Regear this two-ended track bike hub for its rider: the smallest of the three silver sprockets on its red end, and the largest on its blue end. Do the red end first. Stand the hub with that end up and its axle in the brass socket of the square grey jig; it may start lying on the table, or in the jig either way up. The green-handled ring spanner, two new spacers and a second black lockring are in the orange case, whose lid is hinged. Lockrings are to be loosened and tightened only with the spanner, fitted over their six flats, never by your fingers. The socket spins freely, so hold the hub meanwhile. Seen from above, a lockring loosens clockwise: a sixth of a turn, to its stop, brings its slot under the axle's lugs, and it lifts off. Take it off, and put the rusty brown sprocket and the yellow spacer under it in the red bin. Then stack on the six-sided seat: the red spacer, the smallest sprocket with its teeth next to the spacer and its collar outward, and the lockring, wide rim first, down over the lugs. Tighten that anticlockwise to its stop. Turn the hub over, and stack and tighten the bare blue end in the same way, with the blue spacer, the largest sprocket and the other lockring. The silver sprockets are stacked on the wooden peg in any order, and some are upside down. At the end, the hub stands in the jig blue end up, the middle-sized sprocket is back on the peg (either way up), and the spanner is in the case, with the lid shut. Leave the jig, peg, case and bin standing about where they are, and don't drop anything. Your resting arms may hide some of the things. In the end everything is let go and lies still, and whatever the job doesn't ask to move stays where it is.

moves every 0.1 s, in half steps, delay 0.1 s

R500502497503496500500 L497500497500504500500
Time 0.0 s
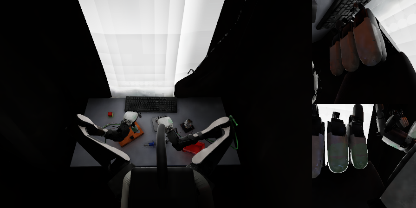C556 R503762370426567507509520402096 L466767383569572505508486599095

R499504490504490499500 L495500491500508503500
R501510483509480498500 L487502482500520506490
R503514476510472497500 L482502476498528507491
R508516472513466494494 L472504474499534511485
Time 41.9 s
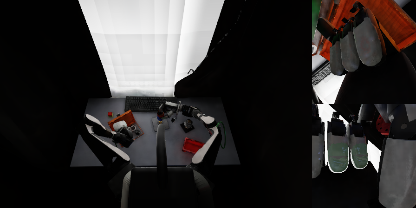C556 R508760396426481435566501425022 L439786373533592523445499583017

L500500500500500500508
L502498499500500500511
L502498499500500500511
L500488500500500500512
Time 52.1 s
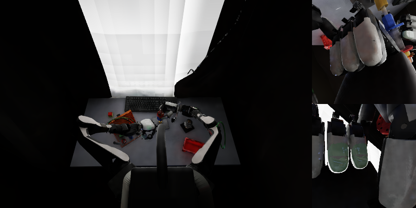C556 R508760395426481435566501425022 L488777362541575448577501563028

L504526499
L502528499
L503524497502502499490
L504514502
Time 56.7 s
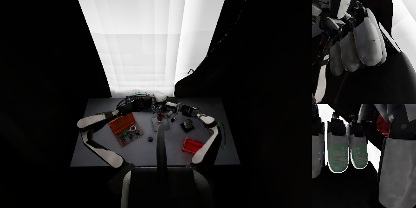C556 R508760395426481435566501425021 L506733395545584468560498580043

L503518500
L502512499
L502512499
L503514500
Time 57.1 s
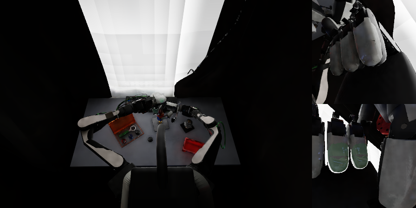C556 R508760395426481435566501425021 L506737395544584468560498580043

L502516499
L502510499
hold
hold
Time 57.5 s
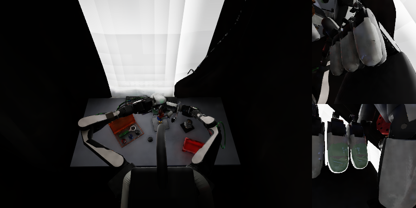C556 R508760395426481435566501425021 L506739395544584468560498580043

hold
hold
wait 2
L500502500
L500504500
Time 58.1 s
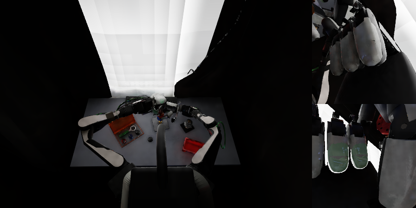C556 R508760395426481435566501425021 L507739395545584468560498580043

L500512500
L498516501
L498512501500502503500
L497510503
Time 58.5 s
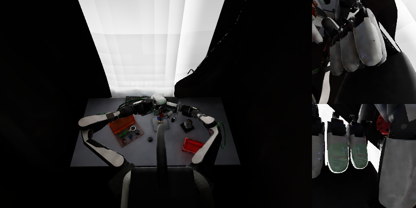C556 R508760395426481435566501425021 L507741395544584468561498580043

L501512502
L500516500
L498512501
L498510501
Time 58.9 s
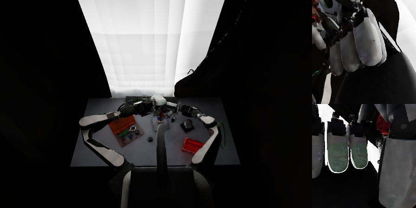C556 R508760395426481435566501425021 L507743395544584468561499579043

L500508503
L498506501501500502473
L498502501500500500473
L500500500500500500480
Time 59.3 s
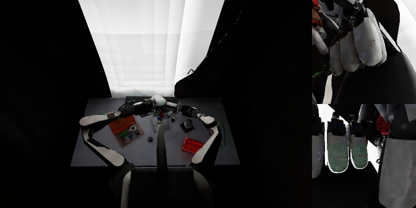C556 R508760395426481435566501425021 L507744395544584468561498579035

L500500500500498500492
L498500501500498500492
L498500501500500500492
hold
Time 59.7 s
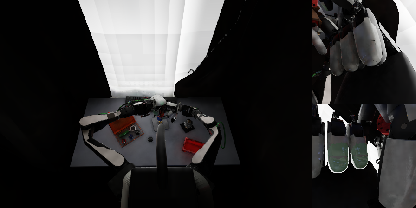C556 R508760395426481435566501425021 L507744395544584468561498580031

hold
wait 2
L500496500
L500492500
L500476500
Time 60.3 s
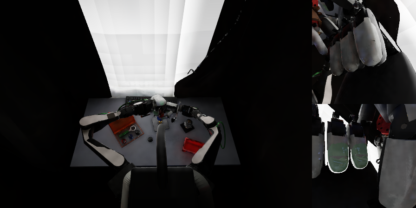C556 R508760395426481435566501425021 L507744395544584468561499579031

L500462500
L503446500
L500436500
L505434496
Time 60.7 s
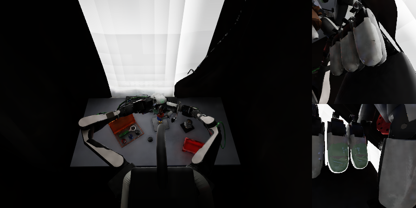C556 R508760395426481435566501425021 L507737395543585468561499579030

L509436492500500497490
L531462474500508500490
L552482456500512500490
L544498463501512502490
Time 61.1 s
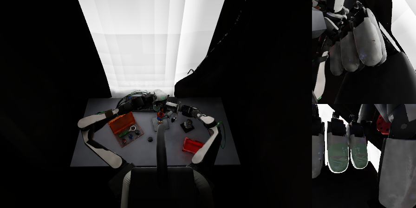C556 R508760395426481435566501425021 L509728393543584468562499579030

L546510461501512502490
L549520459501512502490
L546526458501514504490
L549532453501516504490
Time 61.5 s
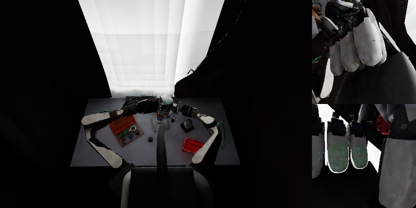C556 R508760395426481435566501425021 L517730386540585465567499574030

L552536450500516503490
L546536456500514503490
L546540456500516503490
L548542454500516503490
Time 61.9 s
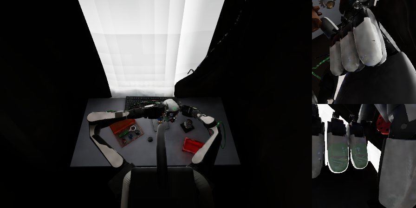C556 R508760395426481435566501425021 L526737378536585461573501569030

L545542454500514503490
L545542454500514503490
L546544453501516502490
L545542454498516501490
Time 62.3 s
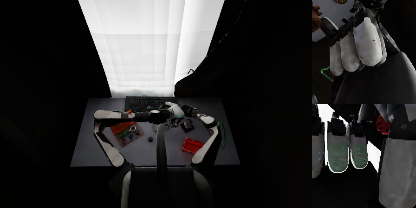C556 R508760395426481435566501425021 L534744370532585458578502562030

L545544454498516501490
L546544456500514500490
L543544458500512500490
L546544456500514500490
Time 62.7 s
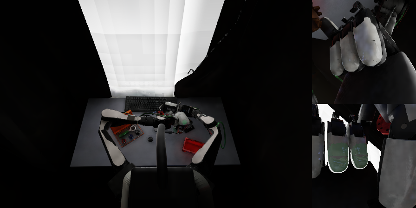C556 R508760395426481435566501425021 L542752362528585455583502555030

L549544456500514500490
L548540457500514500490
L552540456500514500490
L558540457502512499490
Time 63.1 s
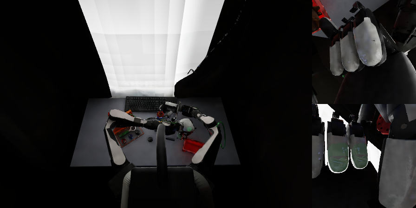C556 R508760395426481435566501425021 L550760355524585453587502549030

L554536459502512499490
L556536458502512499490
L560538462500512497490
L551534470500510497490
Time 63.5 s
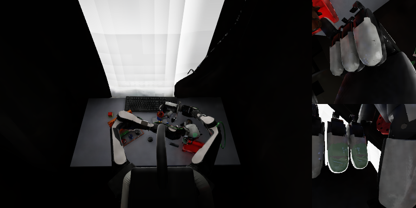C556 R508760395426481435566501425021 L560767349522585452590501543030

L537538476499508498490
L525540484
L516534491
L507530496
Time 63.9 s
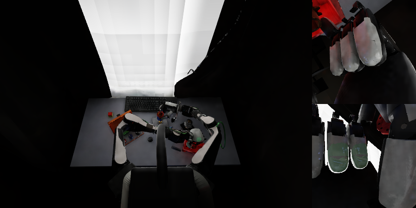C556 R508760395426481435566501425021 L566774344521584451592500539030

L504526499
L502526499
L502522499
L500518500
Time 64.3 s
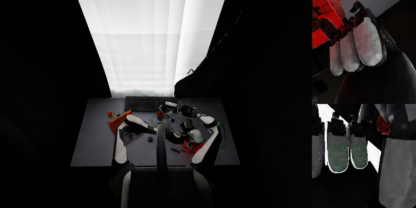C556 R508760395426481435566501425021 L567779345521585451592500539030

L502514499
L502516499
L502512499
L502510499
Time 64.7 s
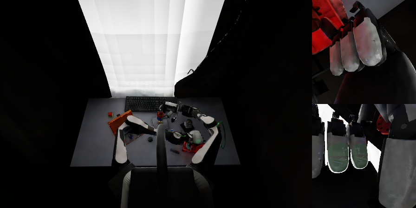C556 R508760395426481435566501425021 L567782345521585451592500539030

L502508499
L500506500
hold
hold
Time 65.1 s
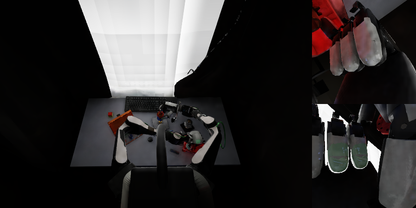C556 R508760395426481435566501425021 L567783345521585451592500539030

hold
L502500499500500500506
hold
hold
hold
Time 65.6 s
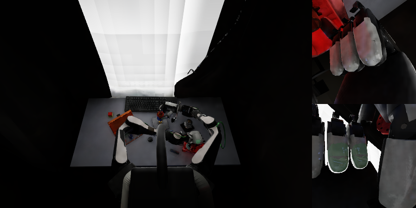C556 R508760395426481435566501425021 L567783345521585451592500539030

hold
L500500500500500500514
L500500500500500500506
L500498500500500500509
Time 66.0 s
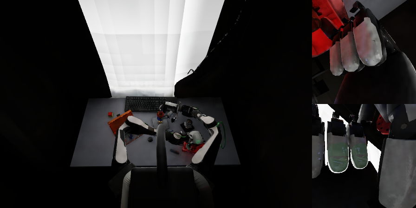C556 R508760395426481435566501425021 L567783344521585451592500539031

L500498500500500500510
L500486500502500499511
L500476500500500500509
L500456500500502500507
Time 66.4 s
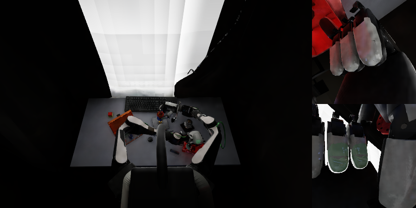C556 R508760395426481435566501425021 L567782344520585451592500539036

L500440503499500498506
L486440517499502496506
L469448529499504493505
L451464547497504490505
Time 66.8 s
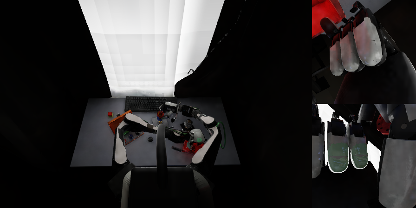C556 R508760395426481435566501425021 L566772344520584450593499536038

L440476559495504488505
L446484557498504491505
L450478561500504494505
L452468561499504493505
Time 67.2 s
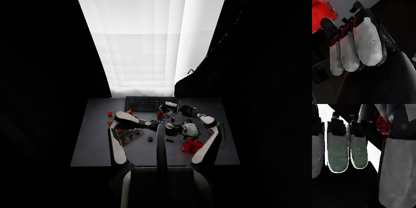C556 R508760395426481435566501425021 L557768352524581446594494533039

L462466554499504493505
L463456565502506493505
L462442576499504493505
L460428589500502494506
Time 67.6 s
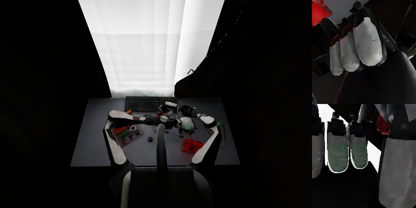C556 R508760395426481435566501425021 L551760360526577441595490528040

L458426599507504496505
L451426591504502499506
L445424581500498500505
L431432574503496503506
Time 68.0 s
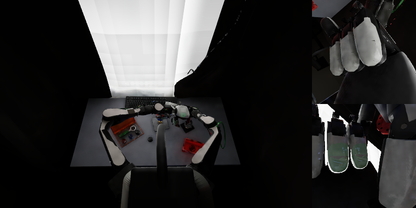C556 R508760395426481435566501425021 L544747375526576440596488527041

L421436567501494504505
L420450554498494504505
L423460545498492504505
L433470533497492503505
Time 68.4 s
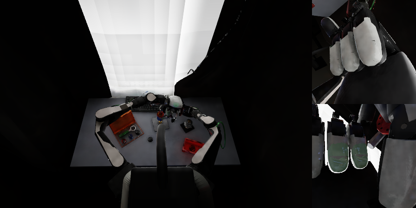C556 R508760395426481435566501425021 L531736385526575440595491529042

L432474531498494504505
L429472531497492503505
L434474530498492504500
L428484532498490504500
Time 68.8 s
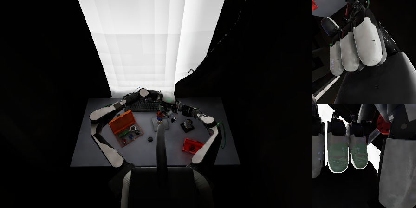C556 R508760395426481435566501425021 L519731390526574439594494533043

L426490531497492505500
L447496521497494503500
L467518517
L482536510500496500500
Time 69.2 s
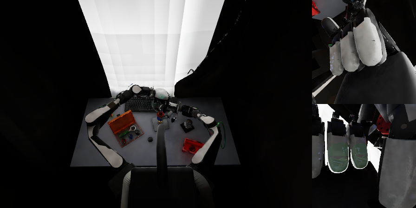C556 R508760395426481435566501425021 L508730395527574439593497538043

L488534502
L493530501
L498526501
L500526500
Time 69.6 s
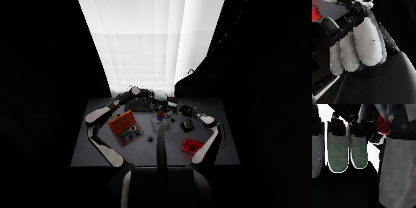C556 R508760395426481435566501425021 L507736395527574439593497538043

L500524500
L498518501
L500514500
L500512500
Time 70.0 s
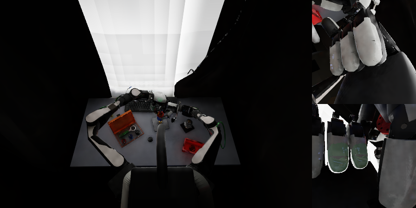C556 R508760395426481435566501425021 L507740395527574439592497538043

L501514502
L501516502
L500510500
L500504500
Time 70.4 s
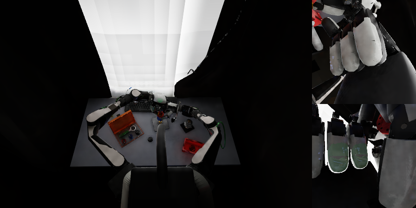C556 R508760395426481435566501425021 L507743395527574439592497538043

hold
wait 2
L498502501
L498504501
L498512501
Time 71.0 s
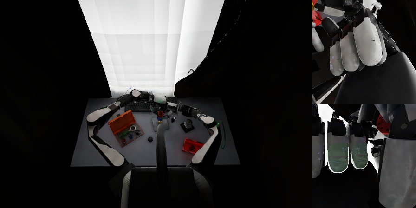C556 R508760395426481435566501425021 L507743395528574438592497538043

L498516501
L500512500
L500510500
L500512500
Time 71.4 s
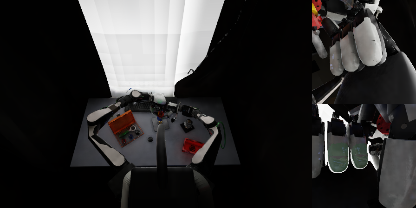C556 R508760395426481435566501425021 L506745395528574439592497538043

L500516500
L500512500
L502508499
L502508499
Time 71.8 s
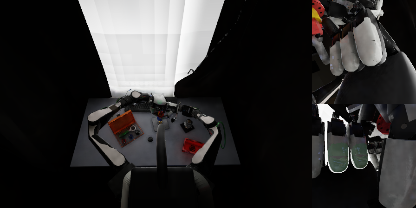C556 R508760395426481435566501425021 L506748395528574439592497538043

L500506500500500500473
L500502500500498500473
L500500500500498500481
L501500502501500502488
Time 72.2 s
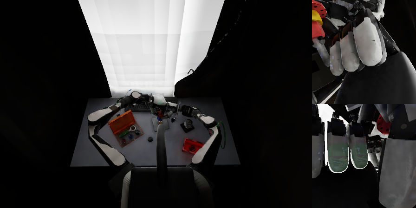C556 R508760396426481435566501425021 L506748395528574438592497539034

L500500503501500502489
L500500503503500500489
hold
hold
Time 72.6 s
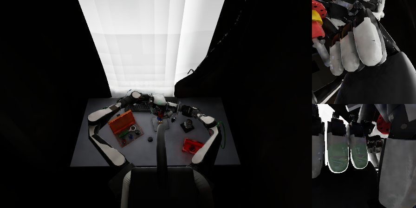C556 R508760396426481435566501425021 L506748395528574438592498539034

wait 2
L500496503
L500492503
L498478501
L500462500
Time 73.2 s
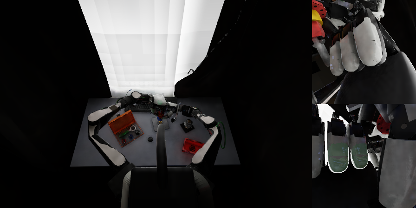C556 R508760396426481435566501425021 L506748395527575439592498538034

L502440499
L498428501499500496493
L497428500500500497493
L499430498500500500493
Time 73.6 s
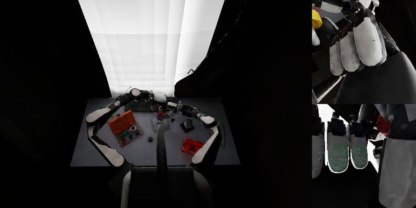C556 R508759395426480435566501425021 L507738396528574439592498539030

R500500500500500500514 L504444483502502499490
L513456468502504496490
R500500500500500500515 L523484444499504493490
R501500502498500501511 L530506433499504493490
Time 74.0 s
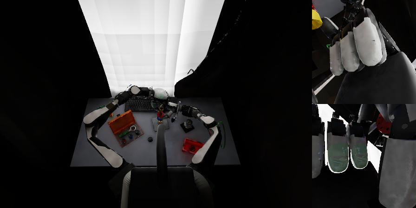C556 R508759396426481435566501425024 L509729393530574440592495540030

R501500502498500501509 L525516437498502494490
R501500502500502500523 L525524437
R500500500500500500522 L529528436496500495490
R502498499500500500517 L529528439496502495490
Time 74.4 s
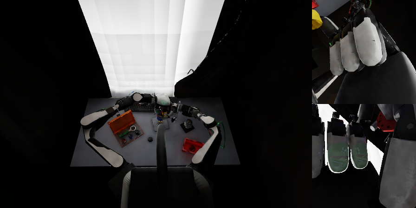C556 R508759396426480435566502425036 L514731383533574441591491539030

R509500508500500500514 L531532434496502495490
R519500516500500500511 L534534435
R522502520502500499509 L534532438
R531502524502502496507 L538534439
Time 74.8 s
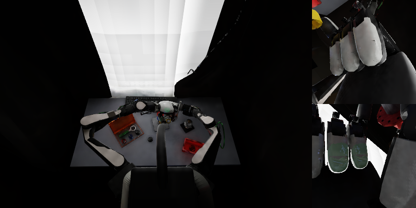C556 R510758397426479435566501425047 L520737373535573441591489540030

R536500527503502495506 L546538443496502498490
R538500526505502496505 L544536444496504498490
R543496523509502489500 L549536443492504499490
R547492515514504483500 L555538448494504500490
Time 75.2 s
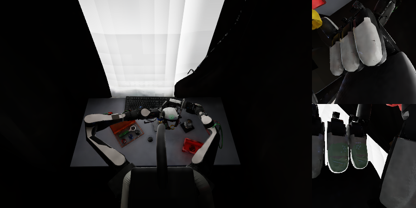C556 R516758402425483436565501424048 L528744365536573441591488540030

R546488511514504483500 L555538453
R550478510515506484500 L558536451493504501490
R552480509517508480500 L561538454494504502490
R549482503516508479500 L560538457494506502490
